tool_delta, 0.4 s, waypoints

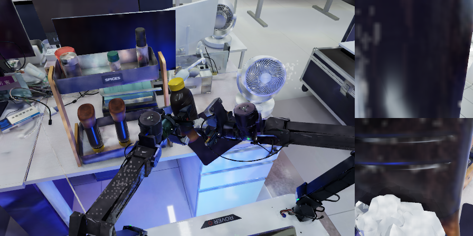R 80 594 589, -78 35 52, 55 -1 84, 44. L 15 533 618, 53 0 85, -80 32 50, 56. Camera 867, 0 69 73, 100 0 0

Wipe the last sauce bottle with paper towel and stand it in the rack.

R530498501500503500456 L506500501501502496460
